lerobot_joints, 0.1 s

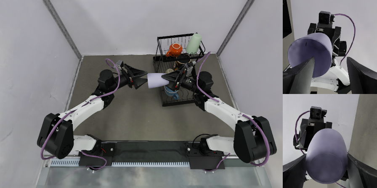R joints 16 74 37 36 -42 80, 309 -75 267, 53 85 -1, 11 -9 -99, 61. L joints -25 77 45 32 33 -90, 311 26 296, 53 -85 -1, 2 1 100, 54. Camera -111 21 859, 49 3 -87, 0 -100 -3
{"right_j1.pos": 15.7, "right_j2.pos": 74.3, "right_j3.pos": 37.3, "right_j4.pos": 36.1, "right_j5.pos": -42.2, "right_j6.pos": 80.5, "right_grip.pos": 72, "left_j1.pos": -25.4, "left_j2.pos": 77.3, "left_j3.pos": 44.7, "left_j4.pos": 32.3, "left_j5.pos": 32.7, "left_j6.pos": -90.1, "left_grip.pos": 64}

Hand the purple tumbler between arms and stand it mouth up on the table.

{"right_j1.pos": 15.7, "right_j2.pos": 74.3, "right_j3.pos": 37.3, "right_j4.pos": 36.1, "right_j5.pos": -42.2, "right_j6.pos": 80.5, "right_grip.pos": 55, "left_j1.pos": -29.8, "left_j2.pos": 80.0, "left_j3.pos": 46.9, "left_j4.pos": 34.3, "left_j5.pos": 27.9, "left_j6.pos": -90.6, "left_grip.pos": 63}
